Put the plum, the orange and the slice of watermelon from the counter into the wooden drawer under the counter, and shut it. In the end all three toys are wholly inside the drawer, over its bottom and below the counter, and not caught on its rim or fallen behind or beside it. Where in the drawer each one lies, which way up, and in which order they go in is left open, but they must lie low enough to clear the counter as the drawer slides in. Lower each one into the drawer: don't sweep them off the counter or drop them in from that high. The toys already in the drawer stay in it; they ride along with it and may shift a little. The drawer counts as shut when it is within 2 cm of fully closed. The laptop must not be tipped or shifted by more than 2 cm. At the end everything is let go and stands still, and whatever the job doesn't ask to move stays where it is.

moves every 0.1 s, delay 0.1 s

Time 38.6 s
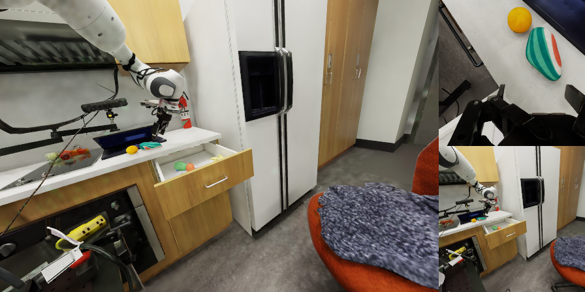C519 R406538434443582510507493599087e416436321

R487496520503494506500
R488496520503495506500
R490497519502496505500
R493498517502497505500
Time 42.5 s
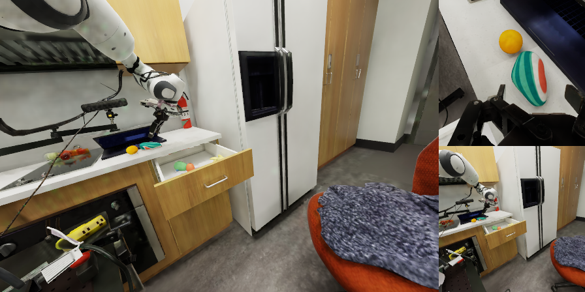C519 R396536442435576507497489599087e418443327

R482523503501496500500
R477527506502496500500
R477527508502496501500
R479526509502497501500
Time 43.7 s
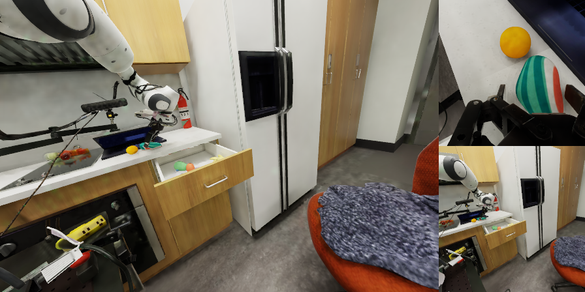C519 R386548441436577505495490599087e416446331

R490513508502498502500
R492511508502498502500
R493508508503498502500
R495507508503498502500
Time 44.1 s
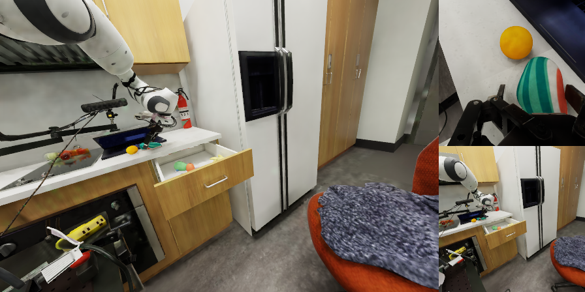C519 R385550441436577504495491599087e416446331

R495505508503498501500
R495505508503498501500
R495505508503498501500
R495505508502498502500
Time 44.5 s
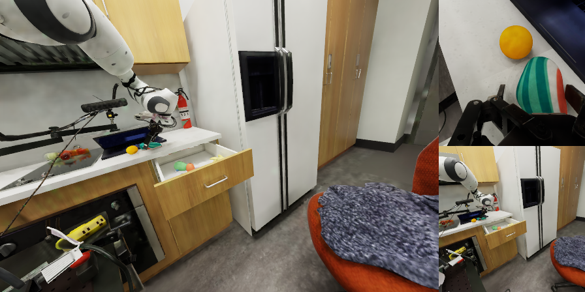C519 R384550441436577504494490599087e416447332

R496504507
R498502506501500501460
R500500505501500501460
R500498503500500501460
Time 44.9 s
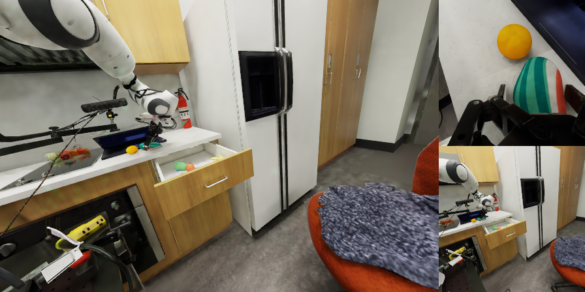C519 R383552442436576505493488599078e416448333

R500497501500500501460
R499498499500500501460
R499498498499500501460
R499498498499500501460
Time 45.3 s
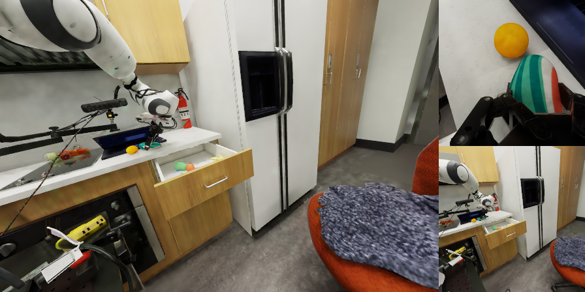C519 R384552443436576505493487599066e416449333

R499499498
R499499499
hold
hold
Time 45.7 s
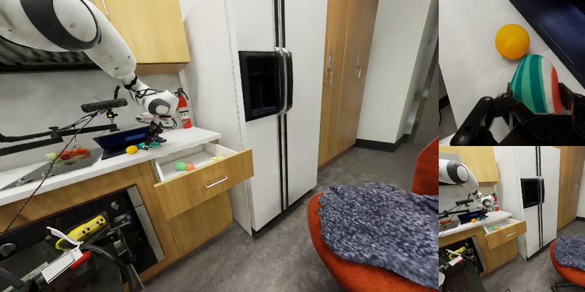C519 R383552443435576505493488599066e416449333

hold
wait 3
R509488497
R517477495
R530472491
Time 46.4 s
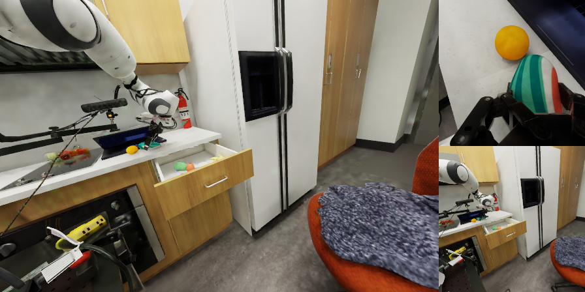C519 R383551443435575505493488599066e417449333

R540471486
R540475484
R542480481500499497490
R542485479501497496490
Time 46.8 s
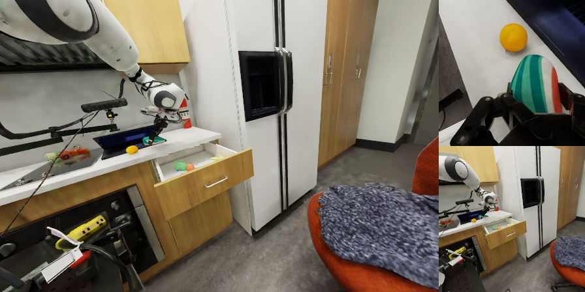C519 R394544441434575505494488599066e419446330

R544488477501496494490
R533492481501496494490
R535495478500495493490
R537497475500494491490
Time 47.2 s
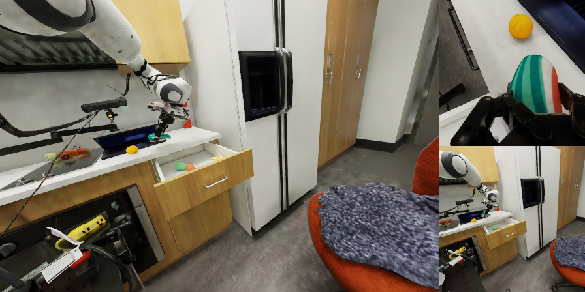C519 R405540438435576505493488599066e421444327

R543498471500493490490
R535497475500494491490
R534500470500494491490
R533504465500493490490
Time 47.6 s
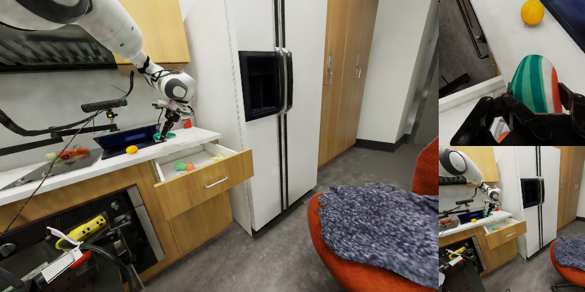C519 R415540433439579503489488599066e423443325

R536508459500492489490
R528507463499494491490
R524511459500494490490
R522515456500493489490
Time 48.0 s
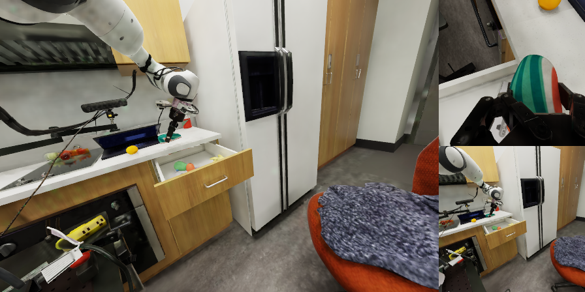C519 R423542427443582501484488598066e424441322

R522521451500492487490
R517516459500494489490
R515520460500494489490
R513524460501493489490
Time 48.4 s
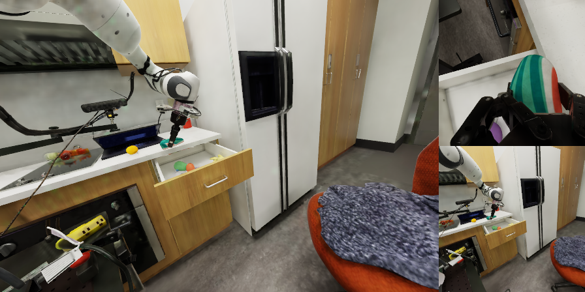C519 R428547418449586498478489597066e423438319

R514531457501492488490
R511524463501494490490
R510527466500494490490
R509531469501494490490
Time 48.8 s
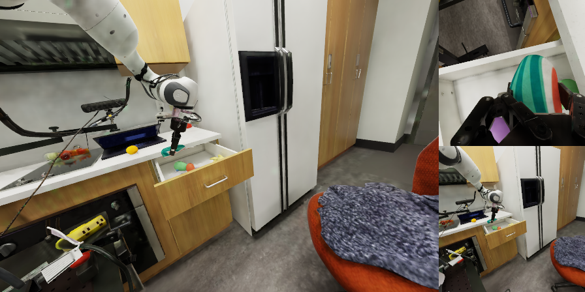C519 R430556410454589496473491596065e422436318

R509537470501493489490
R507529475501494491490
R506532479500495492490
R506536484500495493490
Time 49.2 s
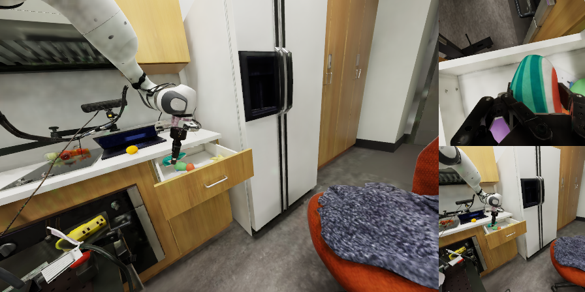C519 R431566404459591495470492595065e422436318

R507541487501495493490
R506538489501495494490
R505535491500496495490
R505529493500496495490
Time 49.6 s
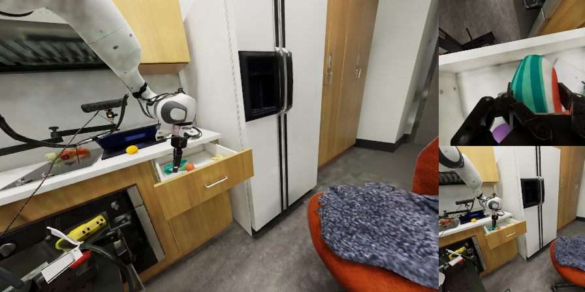C519 R431575402462592495468492594065e424439320

R505524494500496496490
R505520495501496496490
R506517496501496496490
R507515497501497496490
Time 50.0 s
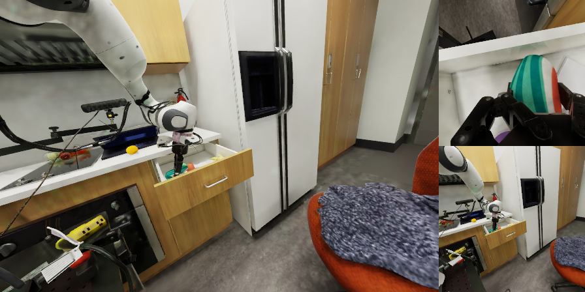C519 R431582401462592494468493594065e425442322

R506514497500497496490
R506513497500496496490
R506513497501496496490
R507511498501496496490
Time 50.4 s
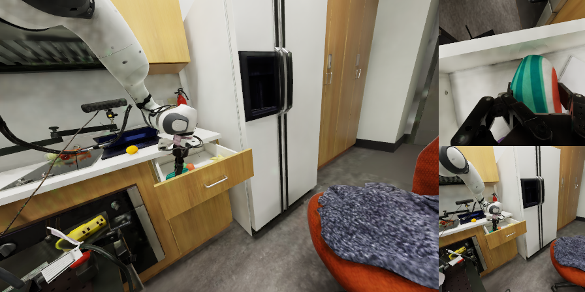C519 R431585401462592494468493594065e426443323

R507509498501496496490
R507506498501497496490
R506504499501497496490
R506503499500497496490
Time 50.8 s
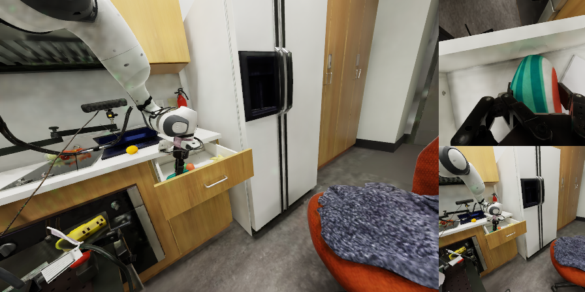C519 R431587400463593494468493594065e426444324

R506503498500497496490
R505503498500497497490
R503502499500498498522
R501501499500499499522
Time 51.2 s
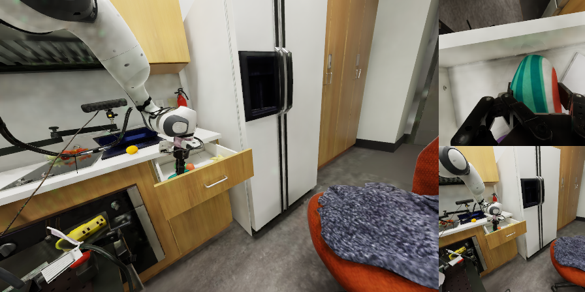C519 R433588400465594494465493594065e426444324

R500501499500500499522
R500500499500500500517
R500500499500500500505
hold
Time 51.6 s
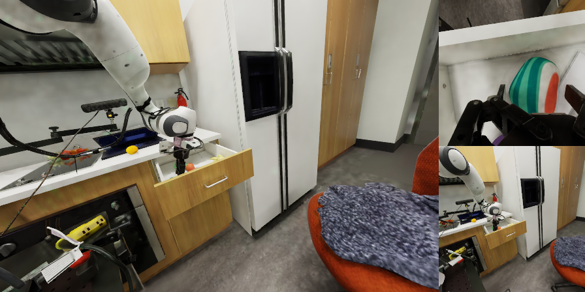C519 R433588401466594494464493593087e426444324

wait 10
R500481500
R500463501
R502441506
R502423508
R502415516499503500500
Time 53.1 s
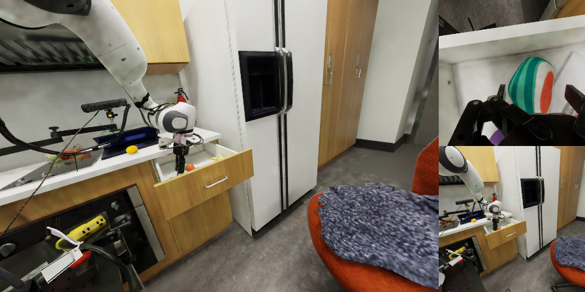C519 R434581401467594494463493593087e424441322

R502415522498506499500
R499422532496509498500
R497430539495511497500
R489439548494512496500
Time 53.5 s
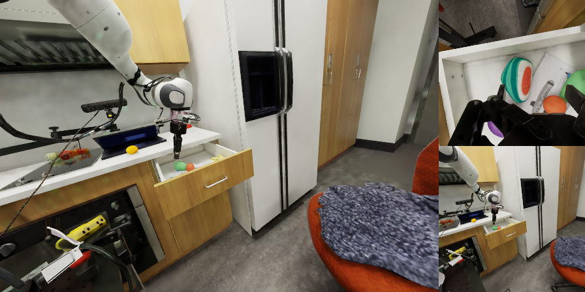C519 R435557408468595494468495594087e419434317

R483446554494513495500
R476458551494512495500
R473469547494511496500
R472478543494510496500
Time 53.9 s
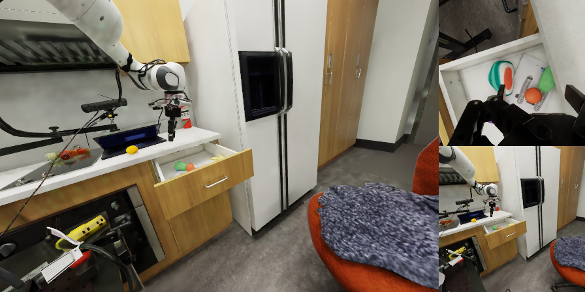C519 R430541421473596494479500598087e415433319

R482488530495508498500
R479491527495508498500
R474491524495508498500
R466489526495509497500
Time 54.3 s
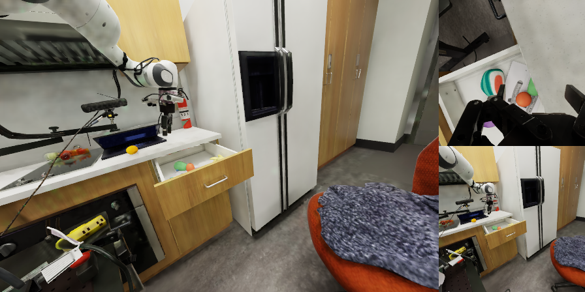C519 R422537429475596492486505599087e413436323

R472490521496507497500
R467491517496507497500
R465493513496508497500
R459494512495509497500
